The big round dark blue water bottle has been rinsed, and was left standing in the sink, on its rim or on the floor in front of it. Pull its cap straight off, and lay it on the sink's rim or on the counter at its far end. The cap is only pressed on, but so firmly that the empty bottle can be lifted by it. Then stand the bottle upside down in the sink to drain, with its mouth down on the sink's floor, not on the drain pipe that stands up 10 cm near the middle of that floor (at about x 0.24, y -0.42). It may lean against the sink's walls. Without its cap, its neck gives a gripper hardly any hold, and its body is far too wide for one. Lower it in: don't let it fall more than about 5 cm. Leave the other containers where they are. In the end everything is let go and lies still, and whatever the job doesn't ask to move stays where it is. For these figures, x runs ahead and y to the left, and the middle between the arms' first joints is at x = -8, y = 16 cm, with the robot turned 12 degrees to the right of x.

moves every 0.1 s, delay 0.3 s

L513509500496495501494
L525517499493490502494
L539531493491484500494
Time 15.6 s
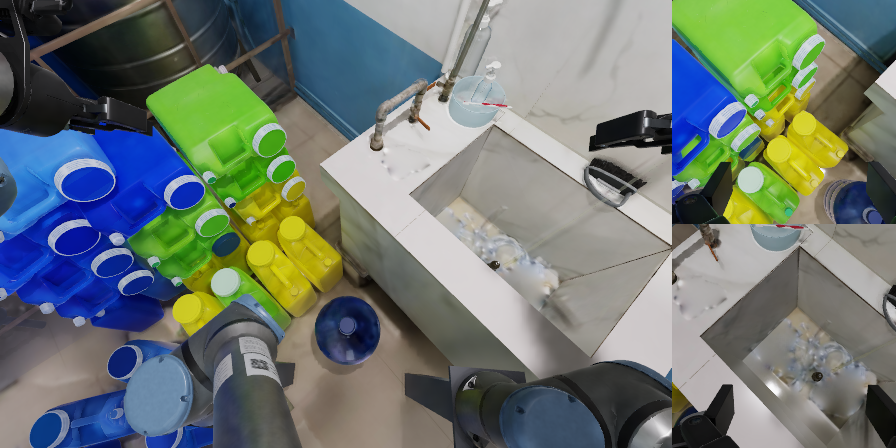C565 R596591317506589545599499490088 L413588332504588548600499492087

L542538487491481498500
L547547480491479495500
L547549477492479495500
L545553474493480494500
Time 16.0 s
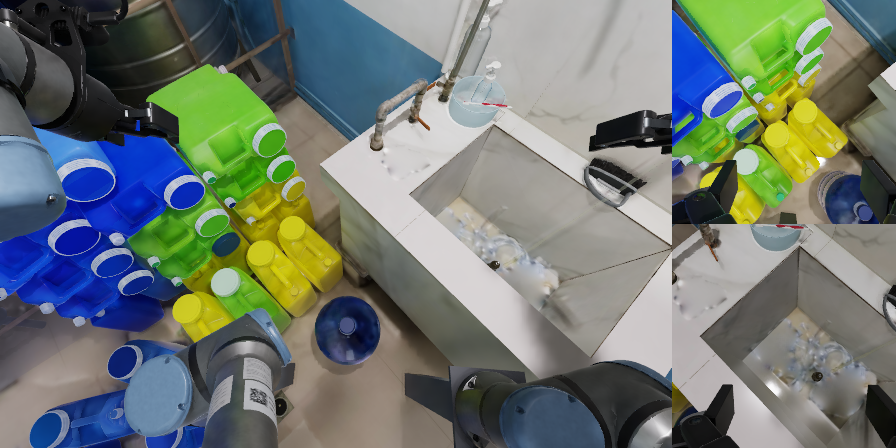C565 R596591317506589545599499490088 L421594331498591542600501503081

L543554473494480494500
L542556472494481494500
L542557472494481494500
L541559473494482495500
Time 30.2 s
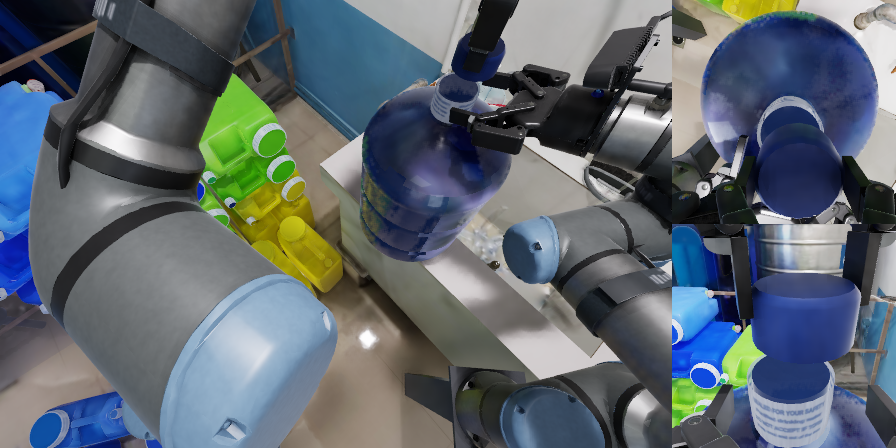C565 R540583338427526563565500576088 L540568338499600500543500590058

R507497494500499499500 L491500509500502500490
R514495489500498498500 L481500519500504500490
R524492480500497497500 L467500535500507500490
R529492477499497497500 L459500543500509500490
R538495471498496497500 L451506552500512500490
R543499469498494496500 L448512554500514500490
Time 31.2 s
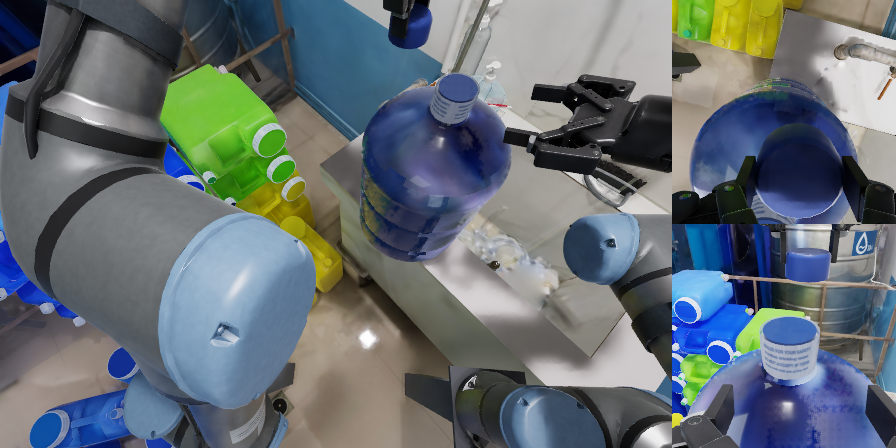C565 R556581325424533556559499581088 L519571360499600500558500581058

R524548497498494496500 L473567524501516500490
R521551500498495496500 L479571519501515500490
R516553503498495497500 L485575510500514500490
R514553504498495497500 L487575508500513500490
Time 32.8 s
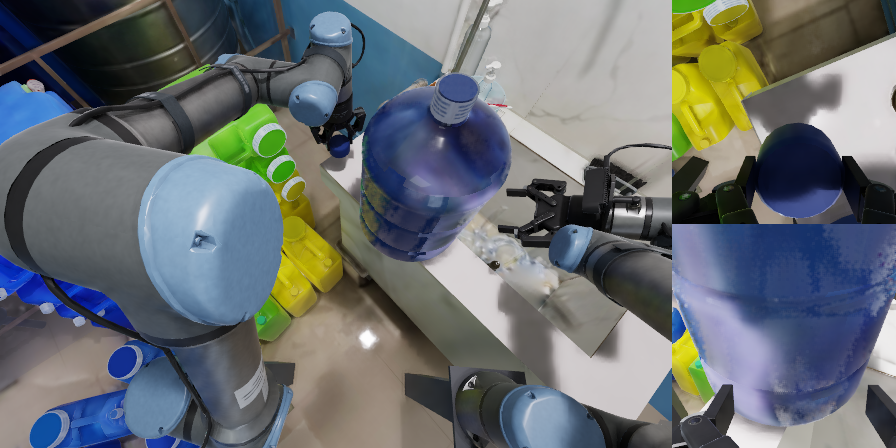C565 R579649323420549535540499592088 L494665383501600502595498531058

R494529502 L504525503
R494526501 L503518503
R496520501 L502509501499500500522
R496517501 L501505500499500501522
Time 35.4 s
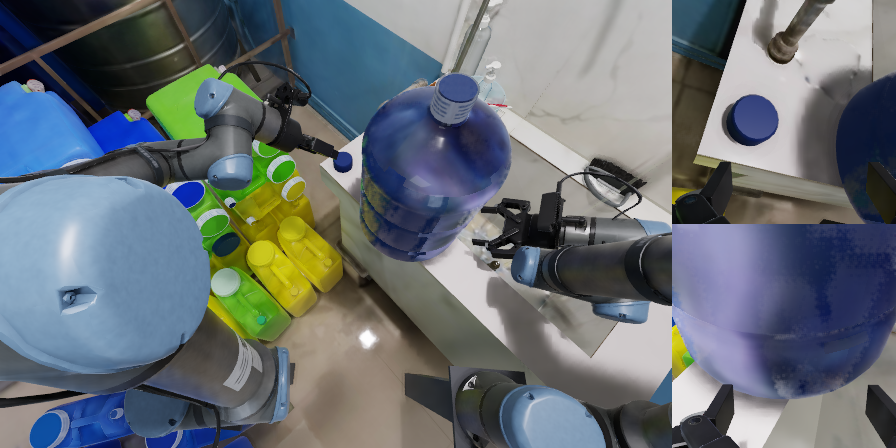C565 R574673325420549535540500592088 L487658371565573519566457438087

L515512484516527481500
L517513485517526481500
L521516485517526481500
L523518485517527481500
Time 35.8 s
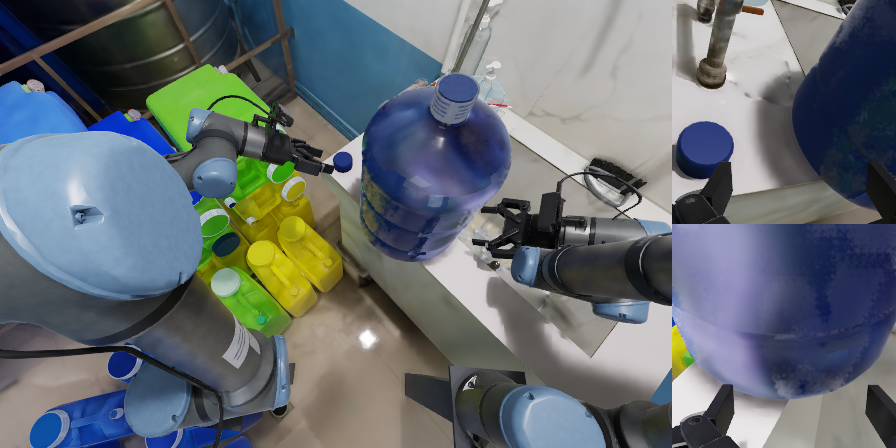C565 R574673325420549535540500592088 L490660364586551506530460413087

L523519487515525483500
L521518488514522485500
L518516489511518488500
L516513491510516489500
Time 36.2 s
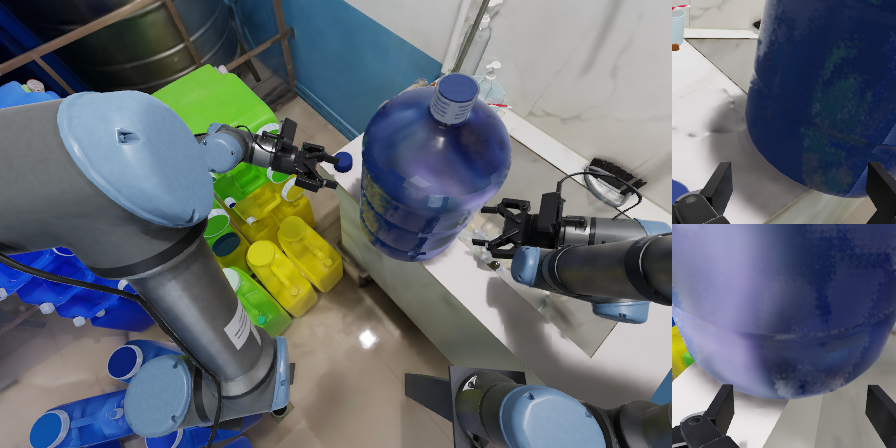C565 R574673325420549535540500592088 L497666359594530484491477403087

L512510493507512492500
L510508494505509494500
L505505497502504497500
L503502499
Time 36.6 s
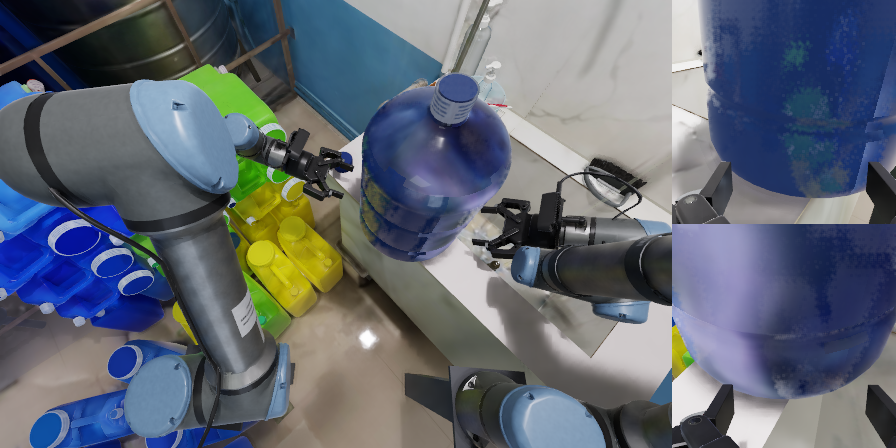C565 R574673325420549535540500592088 L502671355593520468469493405087

L500501500
hold
hold
R495502500 L504502497
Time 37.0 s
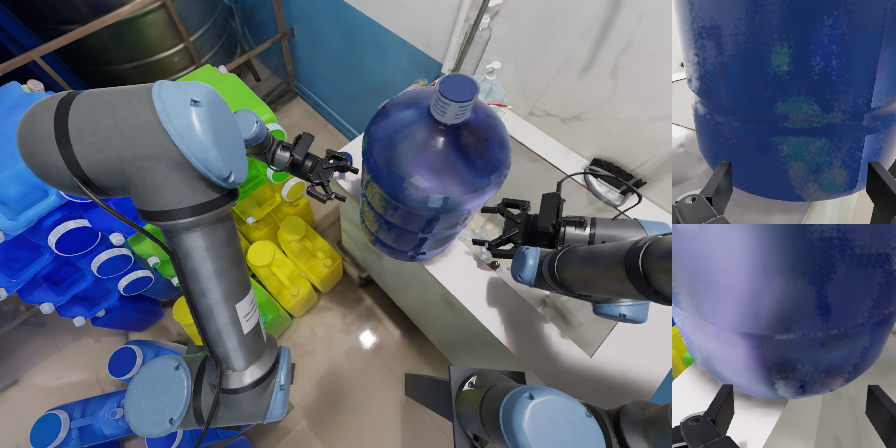C565 R574673325420549535540500592088 L505673354591516462461499408087

R491504500500499500500 L507504493
R485507500 L512505489
R483508500 L513505488
R482508501 L514504489
R484507502 L514504491
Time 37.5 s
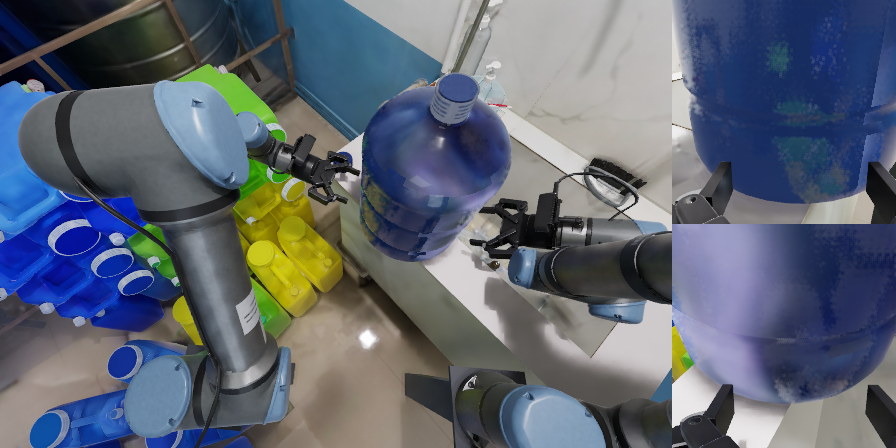C565 R573674325420549535539499592088 L506674352591516462461499408087

R488505503 L512502493
R490503503 L510501495
R494502502 L505500498
R497502501 L503500499
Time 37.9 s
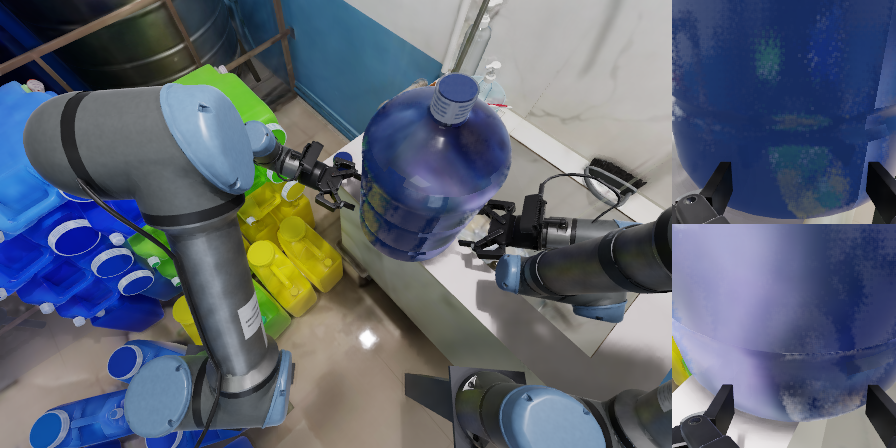C565 R567676326420549534539499592088 L510675349591516462461499408087

hold
hold
hold
hold
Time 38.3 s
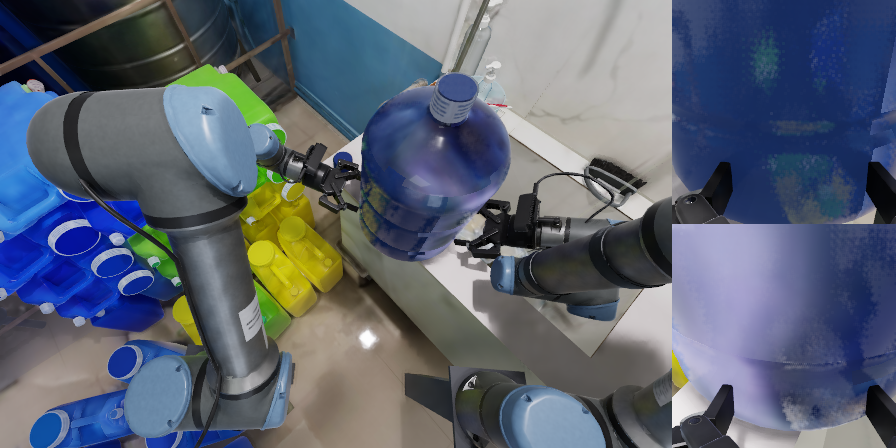C565 R565677326420549534539499592088 L513676348591516462461499408087

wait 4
R499500500 L501499500
hold
R498500500 L502499500
L502500499
R498500500 L502500499
L502500499
hold
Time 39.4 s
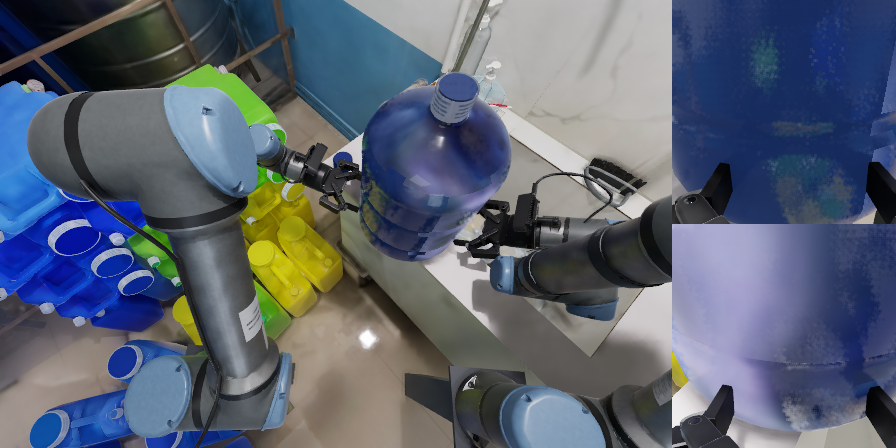C565 R565677326420549534539500592088 L513676347591516462461499408087

L502499499
L502499499
L502500499
hold
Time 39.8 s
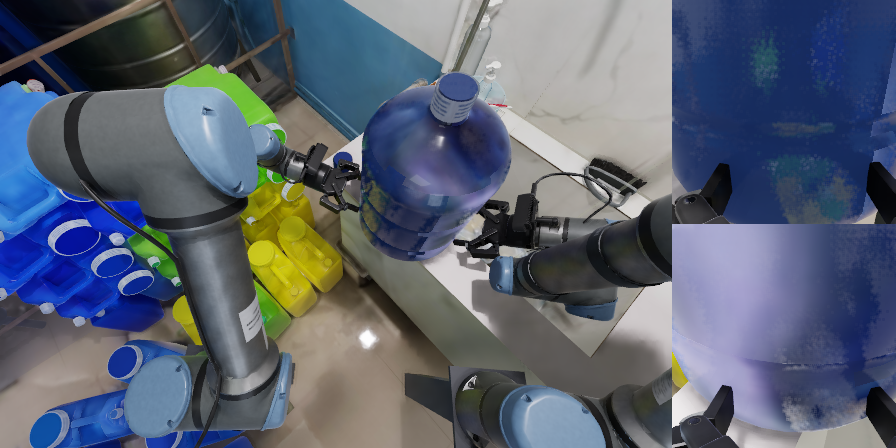C565 R564677326420549534539499592088 L513676347591516462462499408087

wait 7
R499499500 L501500499500499500500
R499499500500501500500 L501500499500498500500
hold
hold
L501499499
hold
hold
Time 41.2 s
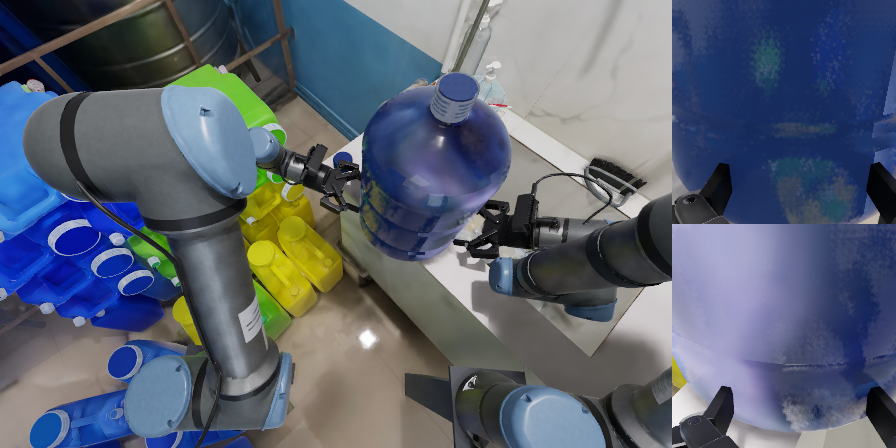C565 R564677327420549535540500592088 L513676347592516464463499407088

hold
R498499500
R498499500 L502500499
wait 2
L501500499
L501500498
L501500498
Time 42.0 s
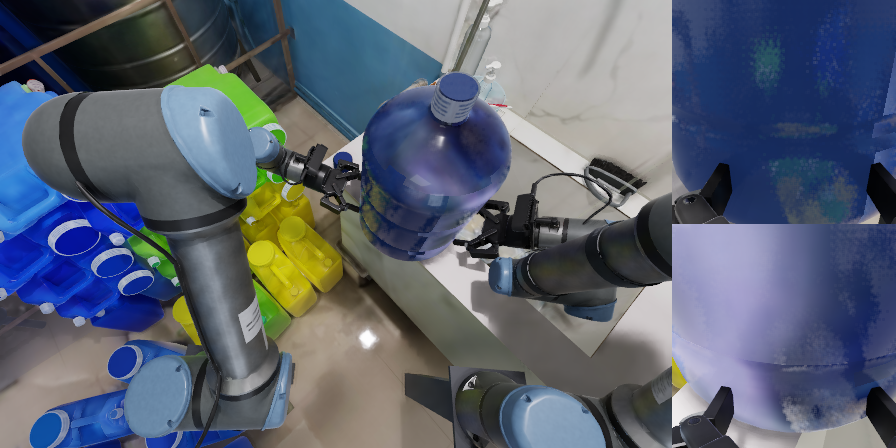C565 R564677327421550535540500592088 L513676347592516464464499407088

L501500498
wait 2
R499489500500501501500 L501490499500499499500
R499479500 L501480499
R501471502499501502500 L504474501498499500500
R503470504497500503500 L506477503496500500500
R505467506496500504500 L509477505493500500500
R506463506496501505500 L510475505493501499500
R508462505496501505500 L512472505493501499500
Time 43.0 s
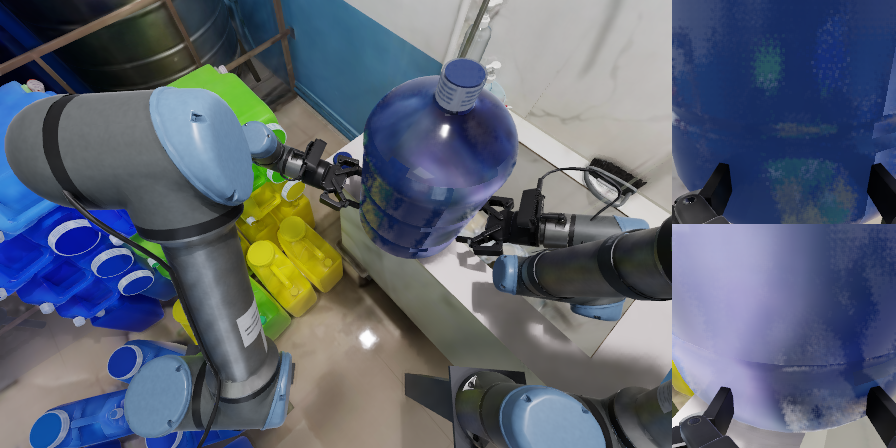C565 R564672327421549536541501591088 L514670347592516465465499406088

R509462505496502505500 L513472505493501499500
R509462505497502504500 L514472505493501498500
R509462505497502504500 L514472505493502498500
R509462504497502504500 L515472504493502498500
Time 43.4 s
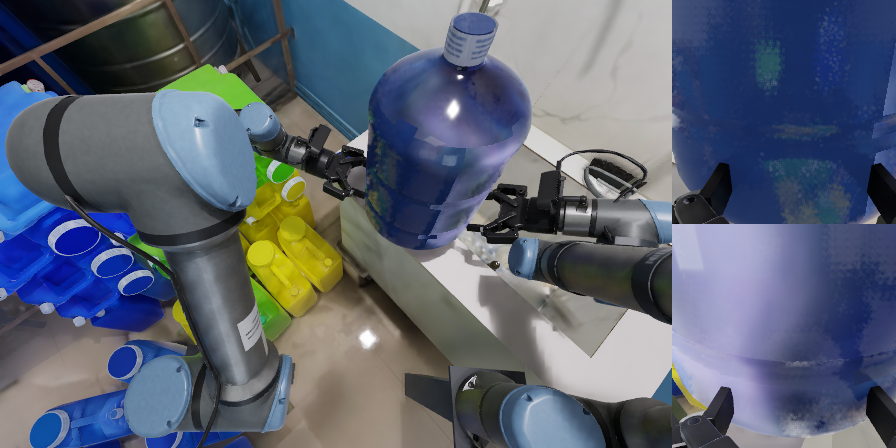C565 R567659329418547533542510590088 L517660350592512463464490407088

R510462504496502504500 L515473504492502498500
R510463503496503504500 L515473504492502497500
R511462504496503504500 L516473504493502497500
R511463503497504504500 L516473503493503497500
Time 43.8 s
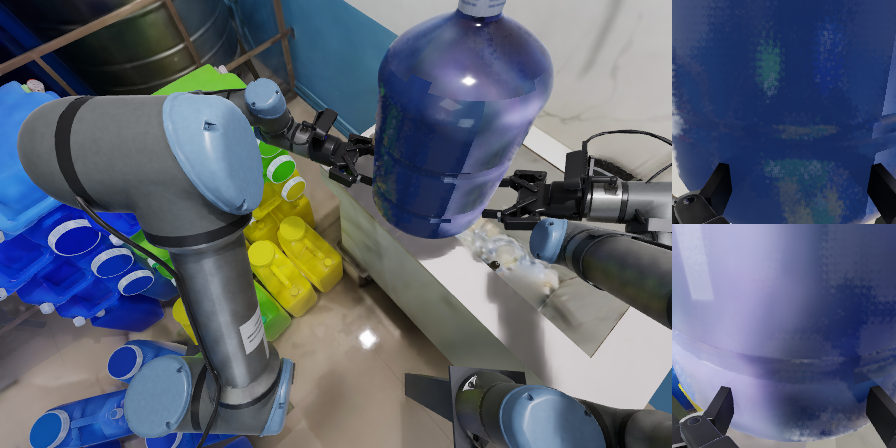C565 R571646330417545533544516588088 L521650352592506461462483409088

R511463503497504504500 L516474503493503497500
R511464502497504504500 L516474503492503497500
R511463503497504503500 L516474503492502497500
R511463503496504503500 L517473503492502497500
